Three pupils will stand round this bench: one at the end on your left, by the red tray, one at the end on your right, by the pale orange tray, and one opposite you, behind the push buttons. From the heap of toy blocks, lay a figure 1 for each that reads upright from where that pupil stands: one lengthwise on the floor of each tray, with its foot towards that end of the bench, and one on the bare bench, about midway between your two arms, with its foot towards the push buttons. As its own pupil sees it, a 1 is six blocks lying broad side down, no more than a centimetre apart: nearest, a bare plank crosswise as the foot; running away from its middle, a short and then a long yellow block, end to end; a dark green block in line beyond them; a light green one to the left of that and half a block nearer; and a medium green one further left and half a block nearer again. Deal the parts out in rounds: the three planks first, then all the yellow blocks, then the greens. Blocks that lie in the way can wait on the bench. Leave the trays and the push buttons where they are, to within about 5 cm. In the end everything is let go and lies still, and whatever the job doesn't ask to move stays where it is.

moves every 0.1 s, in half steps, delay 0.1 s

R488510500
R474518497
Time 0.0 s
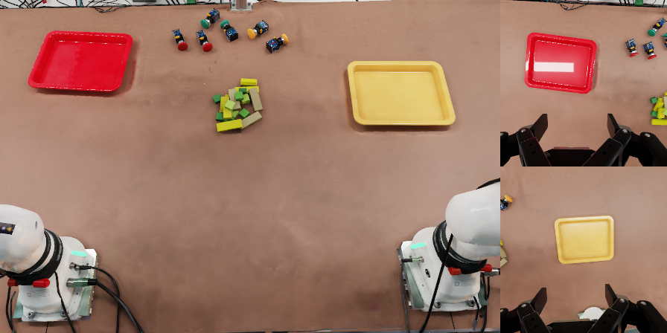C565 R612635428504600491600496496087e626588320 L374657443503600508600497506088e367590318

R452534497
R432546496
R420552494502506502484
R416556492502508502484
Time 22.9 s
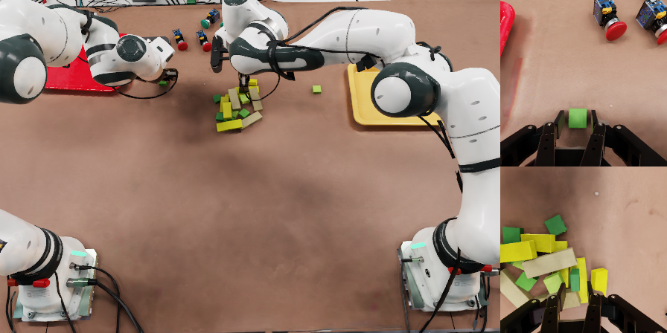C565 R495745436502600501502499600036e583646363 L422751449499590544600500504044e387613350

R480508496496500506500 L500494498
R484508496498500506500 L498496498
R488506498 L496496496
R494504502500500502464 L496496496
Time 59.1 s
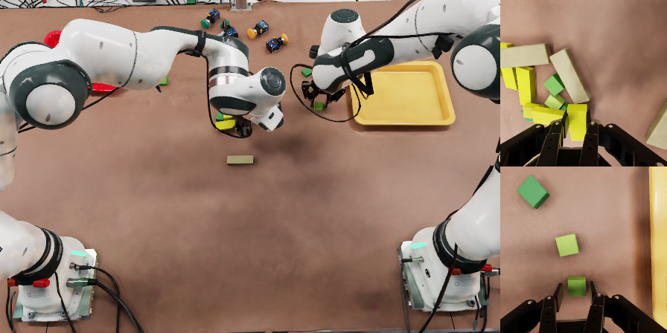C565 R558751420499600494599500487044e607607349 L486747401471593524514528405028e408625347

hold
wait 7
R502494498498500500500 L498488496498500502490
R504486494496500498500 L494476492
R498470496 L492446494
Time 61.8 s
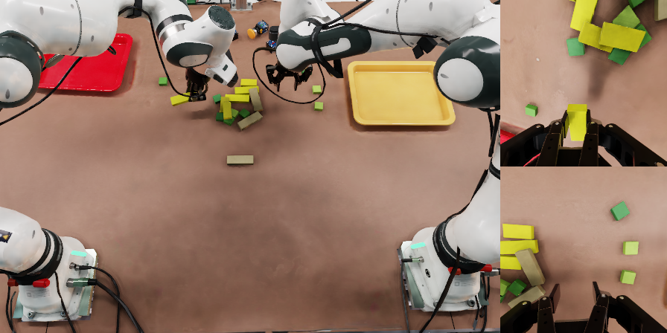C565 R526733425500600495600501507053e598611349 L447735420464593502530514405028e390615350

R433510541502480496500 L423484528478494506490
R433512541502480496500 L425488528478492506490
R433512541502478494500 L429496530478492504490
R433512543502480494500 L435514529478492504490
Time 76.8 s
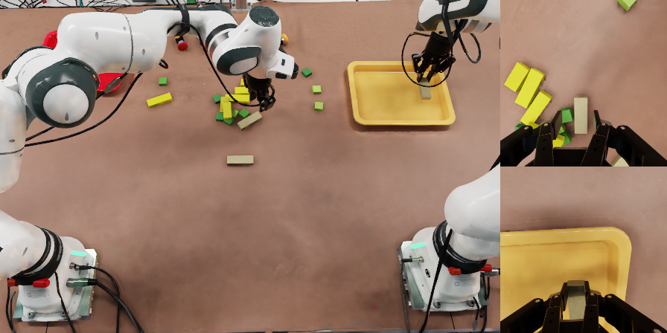C565 R647745441499597477600500497029e636612358 L506736411499600501556501417051e409631351

R500512500510500500490 L506550506
R500520502510500500490 L502572506
R500524500508500500490 L502582506
R500526502 L504582506
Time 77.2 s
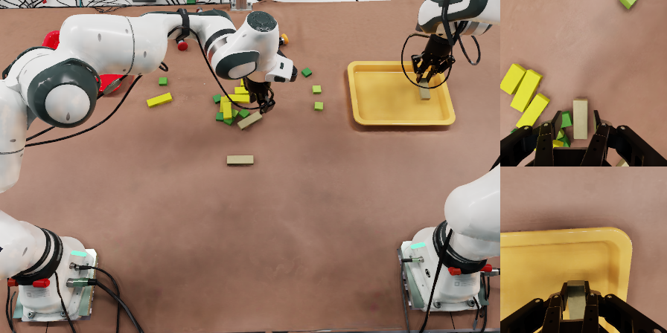C565 R647747441499598479600500497029e636611358 L505744411501600501556500417051e410633352

R502526504 L508566506
R502524506 L510552508
R502522506 L508536506
R502520508 L504528506504502504500
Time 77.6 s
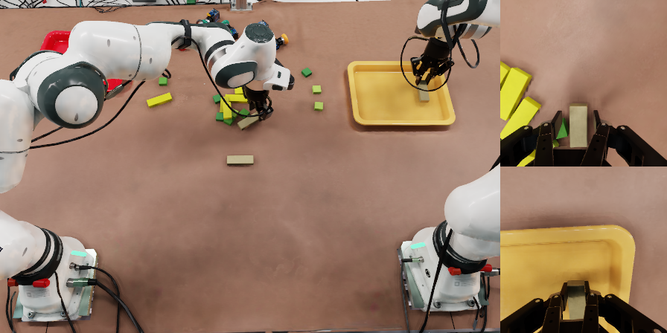C565 R647748440499598480600500497029e636611358 L505750410501600499556499417051e410636353

R502518508 L504522508
R502518510 L504518508
R502518510 L504516510
R502516508 L504516510
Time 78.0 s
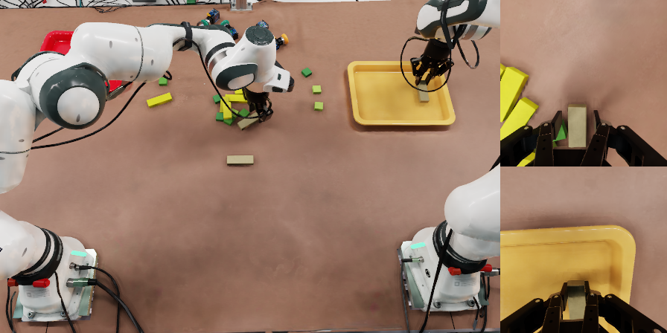C565 R647749440500598481600500497029e636612358 L505751410501600499556499417051e411636353

R502514506 L504516510
R502510504 L504516510
R502504504500500500517 L506514510
R500500504500500500517 L508510510
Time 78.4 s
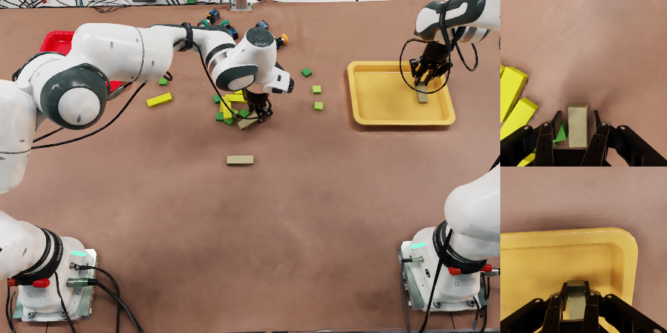C565 R647751441499598481600500497032e636612359 L505753410499600500555501416051e411637353

R500496504500500500517 L508504510502498500460
R500496504500500500511 L506500508500498500460
R498480498498500500500 L502496504500496500460
R494466492496500500500 L500496500500498500467
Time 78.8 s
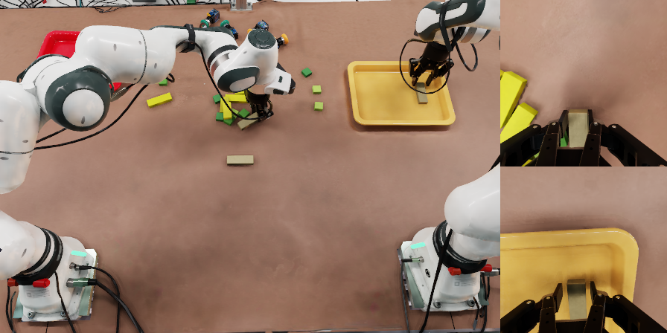C565 R647750441499598482600500497046e636612359 L506753412500600501555501416029e412638353

R474448485 L494482494498498502471
R454430479 L490470490496498504471
R433428476498500500500 L478444494496498504471
R417432474500500498500 L468422499
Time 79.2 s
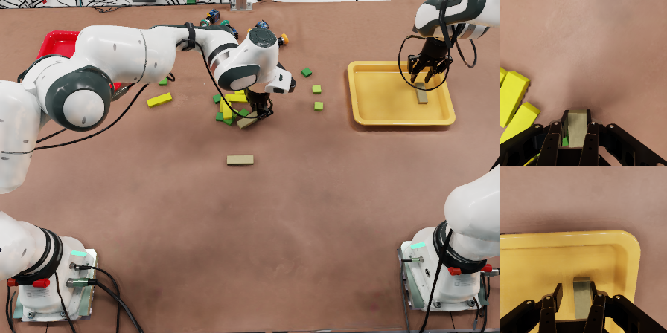C565 R641744443498598482600502499046e634610357 L505751412498600501555502417029e411637353

R407450466502502498506 L446420507498498500490
R403464458502504496506 L426426512498496498490
R405474456502504496506 L406446512496496496490
R409480458504504496500 L394464506496494496490
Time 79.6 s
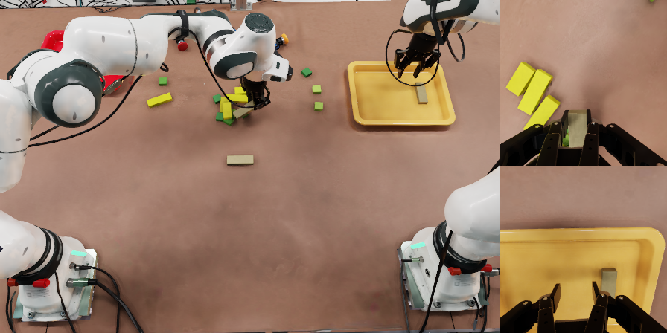C565 R626740440498599483600502500052e630606353 L497742419498600503558504419029e406632353

R411482460506504496500 L392478500494494496490
R411482460506504496500 L392486496494494496490
R411480460508504496500 L392488494494492496490
R411480460508504498500 L394488494494490496490
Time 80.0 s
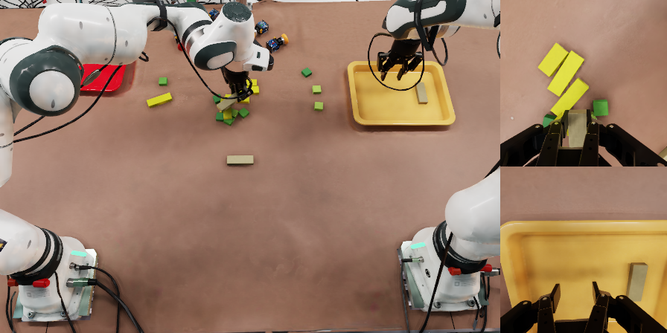C565 R614740438498599486600502501052e627604351 L485741423498600503562504422029e400627354

R413478460508504498500 L392486496494490496490
R413478460506504496500 L392484498496490496490
R413478462506504496500 L392484498496488496490
R413480462508504496500 L392486498496488496490
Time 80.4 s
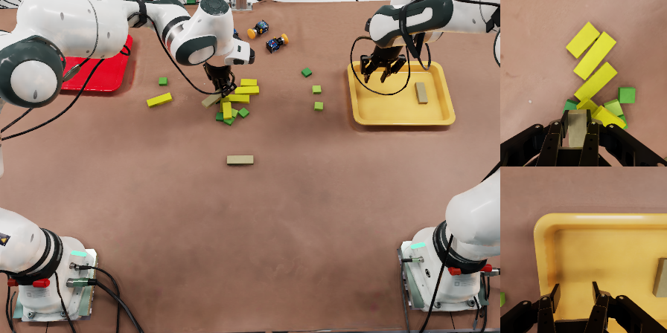C565 R597739435498599489600503502052e622602348 L470741428498600502569503428029e392622355

R415482464508504496500 L392486498496488496490
R417482462508504496500 L392486498498488496490
R419482464508502496500 L394486498498488496490
R419480464508502496500 L394486498498488496490
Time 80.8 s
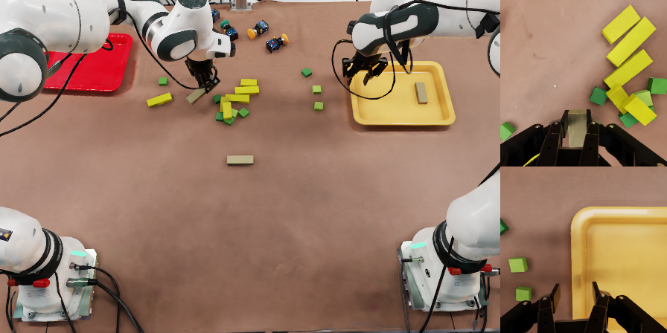C565 R582738432496600492600504503052e618602347 L456741433497600502574503433029e386618354

R419480466508502494500 L394486498496488494490
R421480466508502494500 L396486498496488494490
R421482468508502492500 L396486500498488494490
R423482470510502492500 L396486500498488496490
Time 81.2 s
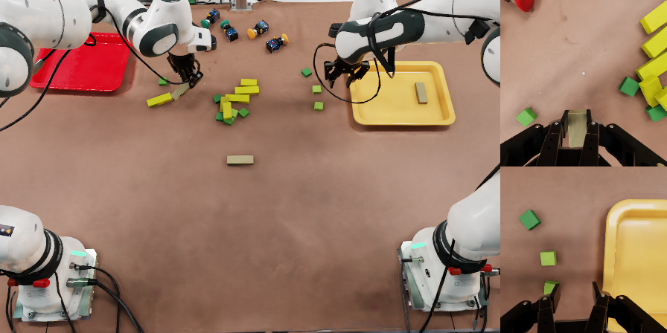C565 R569738429496600494600505503052e614602346 L444741437498600501579502438029e382616354

R423482474510502492500 L398486498498488496490
R423482476510500492500 L398486498498488496490
R422482478510500492500 L400486498498488494490
R420484482510500492500 L400486498498488494490
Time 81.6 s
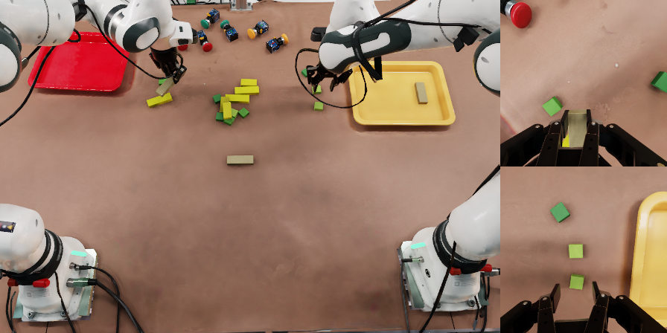C565 R554736425496600498600504505052e610602344 L428741442497600501584503445029e376614354

R418486484510502494500 L400488498498486494490
R416490486510502494500 L400488500500486494490
R414494490510500494500 L402488500500486494490
R412500492510500494500 L404486498500488494490
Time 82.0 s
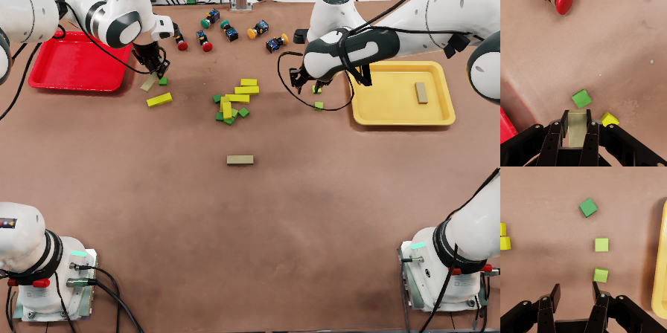C565 R542733421496600501600504505052e606602343 L416741446498600501587502451029e372613354

R410502492510500494500 L404486498498488494490
R408504494510502494500 L404486498498488494490
R408504494510502494500 L404486500498486494490
R408504494510502494500 L406486502500486496490
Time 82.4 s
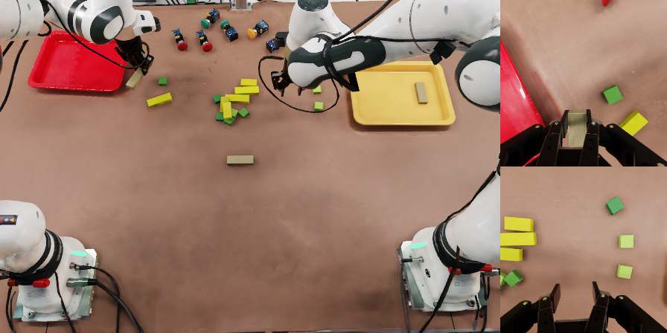C565 R528733419496600504600504507052e601604343 L402741450498600500591502458029e368613354

R408504494510500494500 L408486506500486496490
R410502494510500494500 L410486508500486494490
R410502494510502492500 L412486512500486494490
R412502494510502492500 L412486514500486492490
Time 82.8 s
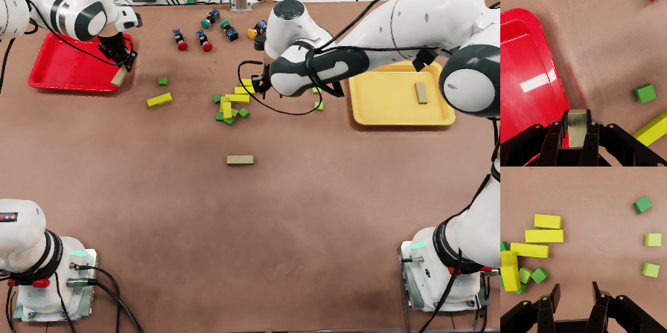C565 R511732416495600508600505508052e594608343 L386741454497600501594503467029e363613354

R412502494510502492500 L412488516500486494490
R412502496508502492500 L414492516498488492490
R414502498508502490500 L414494516498488492490
R414500500508502490500 L416498518496486492490
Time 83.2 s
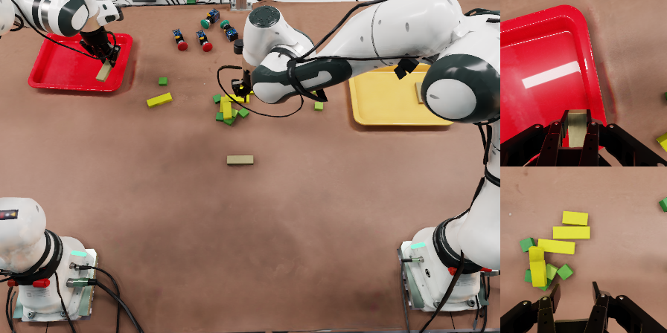C565 R499732413494599510599505509052e589612344 L374739458497600501596503473029e360614354

R412500500508504490500 L416502520496486492490
R412502500508504490500 L417504522498486492490
R424502502508504490500 L417506524498486492490
R436504507508504492500 L417506524498486492490
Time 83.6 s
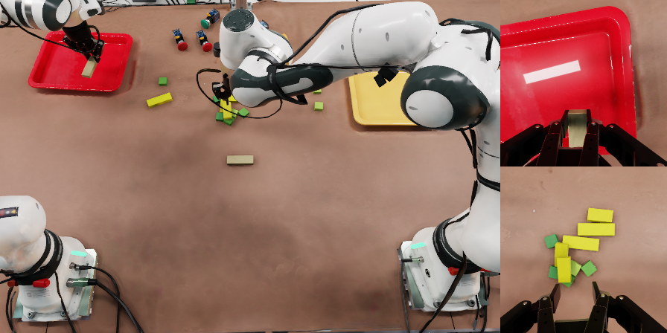C565 R485731410495599510599504510052e583617344 L360739462497600501598503481029e356616355

R462504511508504492500 L415504526498488492490
R486504516508506492500 L415504528498488492490
R502502518508506490500 L415504528498490492490
R508500516508506490500 L417504528498490492490
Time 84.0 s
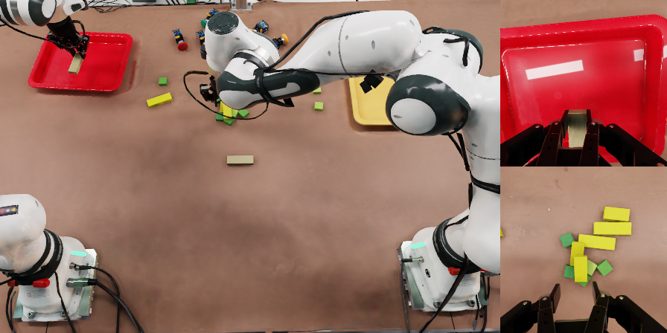C565 R479732410494599511599505510052e579622344 L347739466496600501599504488029e352620358

R508498512508504490500 L417506528498492490490
R506498508508504490500 L423508528498494490490
R504500504506504492500 L444508521498496490490
R500502502504502496500 L454514519500498492490
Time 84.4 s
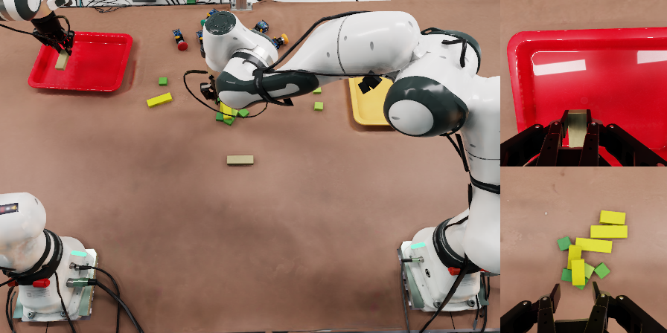C565 R480731411498599514600501508052e578622344 L333739470496600500600503493029e348625360

R500502504 L464518515500500492490
R502502504 L468518513500500492490
R504500504 L470516509500500492490
L476512507500502490490
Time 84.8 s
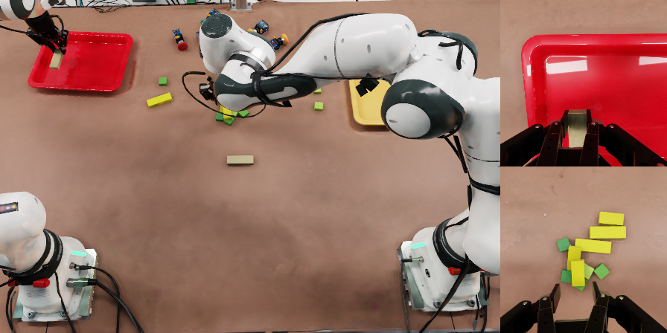C565 R480732412499599515600500508052e577623344 L329742472496600500600504494029e347629362

L484514504500502490490
L492516500500502490490
L498518498500502492490
L500520498500502492490
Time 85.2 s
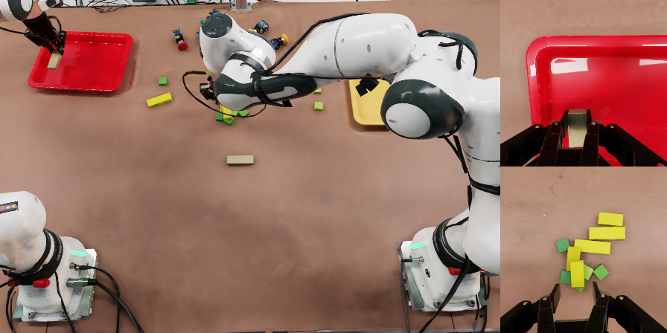C565 R480732412499599515600500508052e577623344 L327744473497600500600503494029e346631363

L500520498500502492490
L498514500500502492490
L498510502502502492490
L498504502502502492490
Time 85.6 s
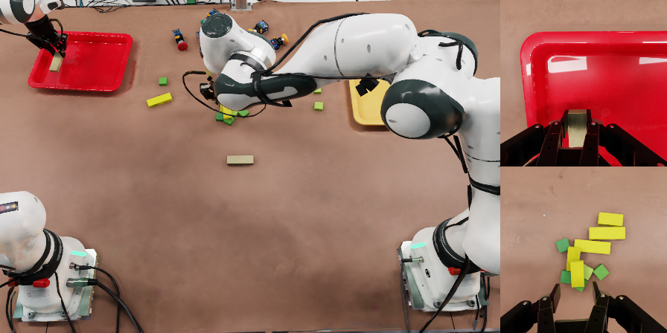C565 R480732412499599515600500508052e577623344 L327746473497600499600503494029e346633364

L498502500502502492490
L500500500502502492490
L500500500502502492490
hold
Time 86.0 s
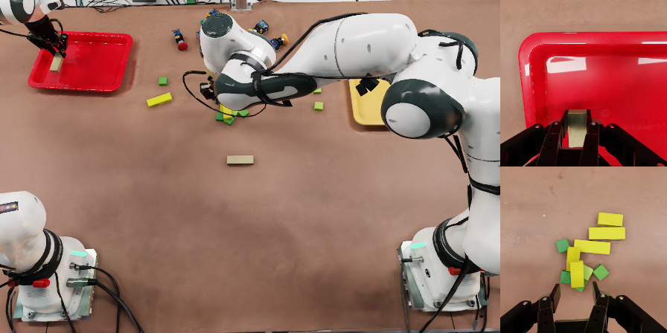C565 R480731412499599514600500508052e578623344 L327747473499600499600501493029e345633364

L496500500
hold
hold
hold
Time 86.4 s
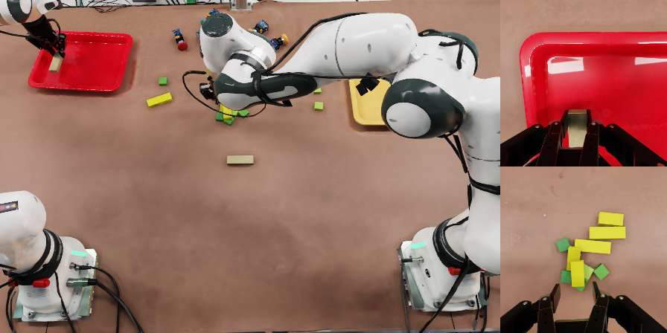C565 R480731412498599514600500508052e578623344 L326746473501600500600499493029e345633364

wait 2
L504500498
R498510504 L504504500498500500490
R494522508502500502500 L504508502496500500490
R494548512 L502514502
R494574516 L502518502
R494584518 L500520504
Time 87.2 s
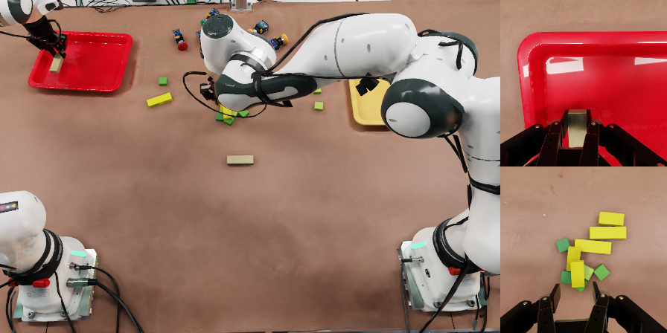C565 R481736412498599514600501508052e577624345 L327748473501600499600499493029e345634364

R492586520 L500520504
R492568520 L498518506
R490550520 L498514506
R490534516504500500500 L498508508
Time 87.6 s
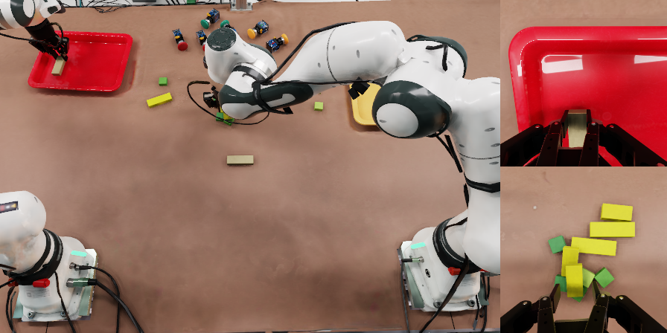C565 R481745412498599513600501509052e576628347 L327751472501600498600498493029e344635365

R492526514502500498500 L498504508
R492520514 L498500508
R492516514 L498500508
R492514514 L498498508
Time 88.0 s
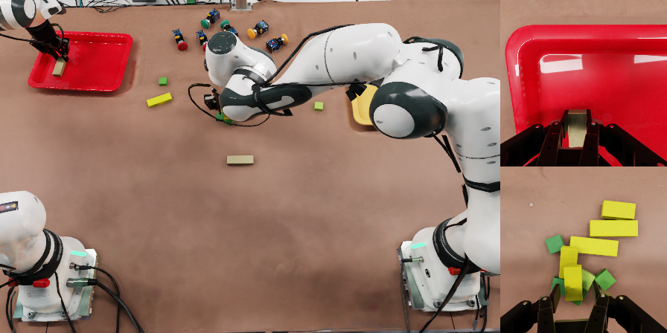C565 R481746412498599513600501509052e575629347 L327752473501600498600498493029e344636365

R492514514 L496500508
R492512514 L496500506
R492512514 L496502502
R492512512 L496500500498500502517
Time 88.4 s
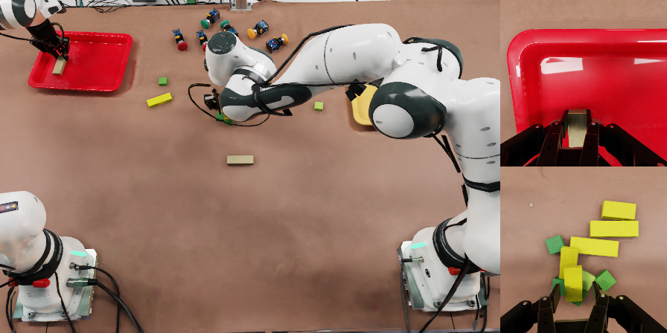C565 R481747413498599514600501509052e575630347 L327752474501600499600499493029e345637365

R494510508 L498500498498500502517
R494506504502500498460 L498498496498500502517
R496500500502500498460 L500496496498500502510
R500496498500500498460 L500484490496500500500
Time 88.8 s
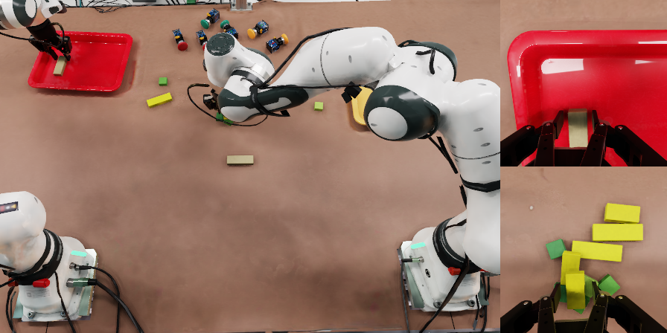C565 R480749414498599515600500509034e574632347 L327752474501600499600499493046e345637366

R504494498500502500466 L502470486
R510480496498502498473 L514448482
R514470492496502496473 L530430479
R534452495496502498473 L555426469
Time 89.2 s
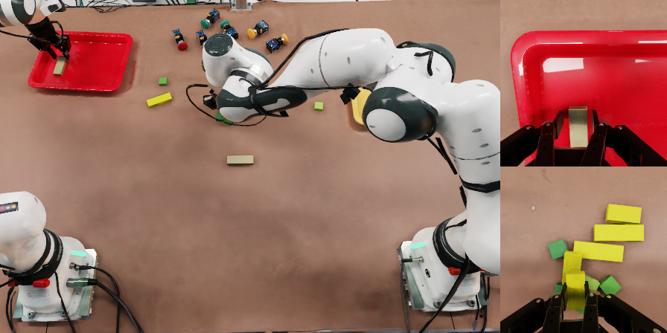C565 R480747415500599515600499509027e574631347 L328747474500600498600500492046e346634365

R552438495 L575432460502498500500
R576440498498506502490 L589450450504496498506
R598448496496508502490 L595466442506496498506
R610464492496514504490 L595480438510496498507
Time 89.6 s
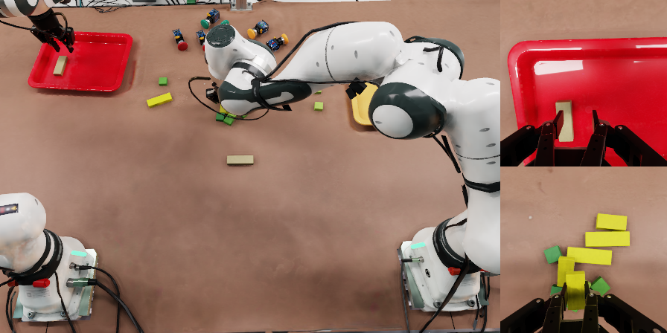C565 R488741418501599515600498506027e578626347 L340740473500600500600500491052e350627362

R610474490496518508490 L594486432510496498500
R610484486496526510490 L594488430510494498500
R610488482494532510490 L592486428510494498500
R608488480494536510490 L592484428512494498500
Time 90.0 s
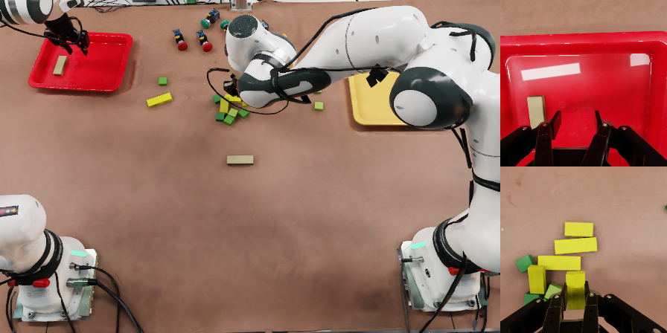C565 R502740421502599514600499495027e585618347 L353740468501600505600500491053e354620358

R608486480494538510490 L592484428512496498500
R606486480494538512490 L592482428512496498500
R606484480494540512490 L590482428512496498500
R608484482496540510490 L590482428512496498500
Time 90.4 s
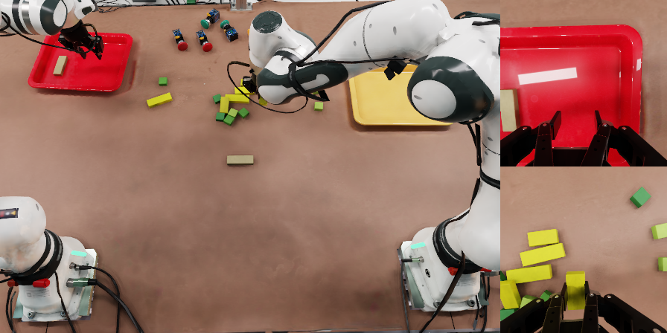C565 R514740422501599512598501481027e590613346 L365740463502600509600499491053e358614354

R608484482496540510490 L588482428512496500500
R606486480496540510490 L586484428512496500500
R604486480496540510490 L586484430512496500500
R604486480496540510490 L582484430512496502500
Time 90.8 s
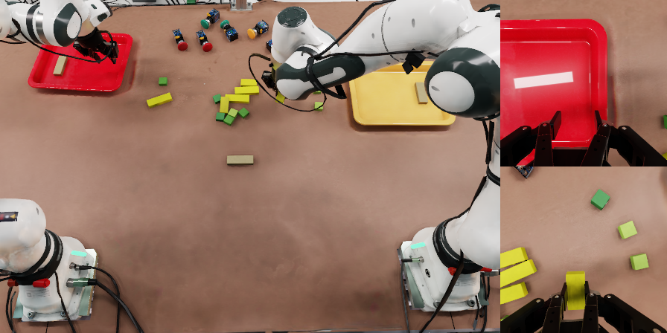C565 R529740424502599511593502464027e595608344 L379739458503599514600498492053e363610350

R602486482496540510490 L580482432512498502500
R602484482498540510490 L578482432514498502500
R602484482498540510490 L576482434514498502500
R600486482498540510490 L574482432514498502500
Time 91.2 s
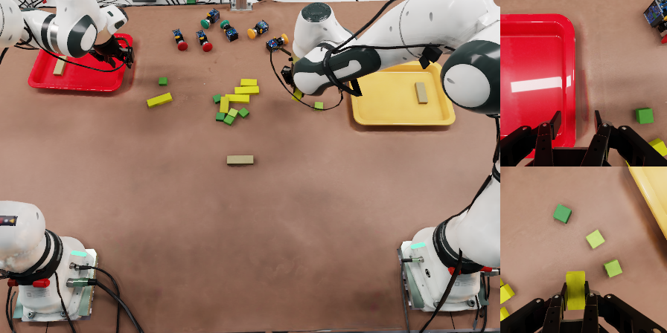C565 R545740426502600508584502447027e601604343 L394739452503598520600498492053e369606347

R600486482498542510490 L574484432514498502500
R600486482498542510490 L574482434514498500500
R600486482498542510490 L576482434514498500500
R598486482498540510490 L574482434514498500500
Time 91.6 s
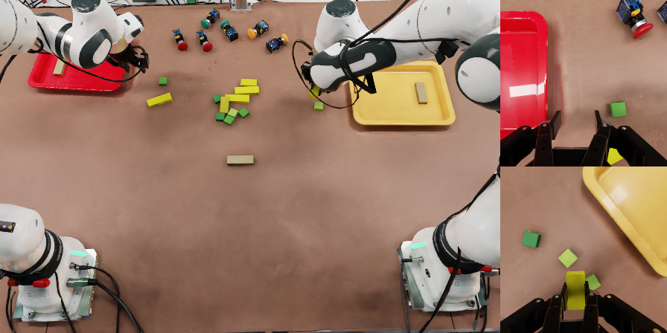C565 R558740428502600507575503434027e605602342 L406739448503597525600499491053e373605344

R598486482500540508490 L574482434514498500500
R596486484500542508490 L576482432512498498500
R596486484500542508490 L576482432512498498500
R594486482500542508490 L576482434512498498500
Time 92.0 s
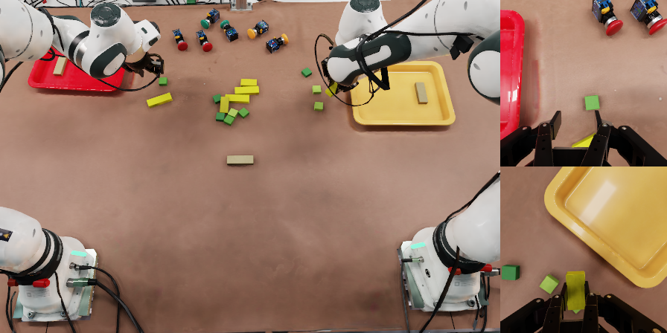C565 R573740429503600505562502422027e609600341 L419738443503595530600500492053e380603342

R594486484500542508490 L574482434512498498500
R594486484500542508490 L576482434512498496500
R592486484500540508490 L576484434512498496500
R592488484500540508490 L574484434512498496500
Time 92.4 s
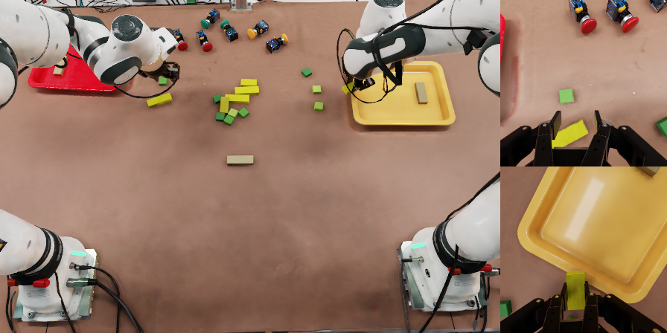C565 R589740431503600503545501411027e614599341 L433738437502593536600501492053e387603338

R592488484500542508490 L574484434512498496500
R590488484500542508490 L576486434512500494500
R590488484500542506490 L575486436510500494500
R590486482500542506490 L575488438510500494500
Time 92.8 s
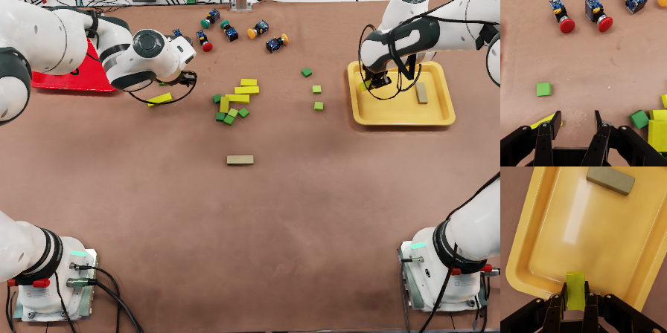C565 R602740433502600502531501405027e617598341 L445737432502591541600501492053e392603335

R588486482498542506490 L575488440510500494500
R586486480498540506490 L577488444510500494500
R586488480498540506490 L579490448510500496500
R584492482498536506490 L579494450508498496500
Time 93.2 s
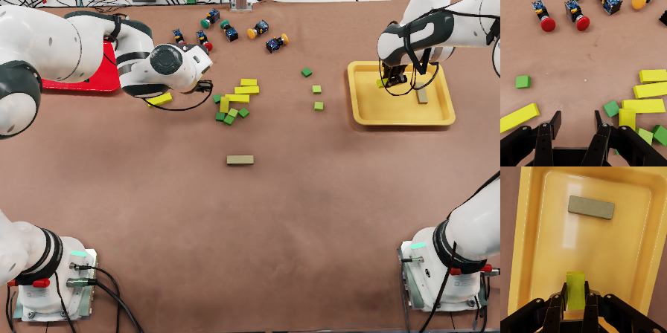C565 R618739435503600501512501401027e620598342 L459735424504589546600500492053e398603330

R578496482498532508490 L573498456508498498500
R556496481498524508490 L553504465
R542506483498518506490 L545508471
R532512485498514506490 L537510477
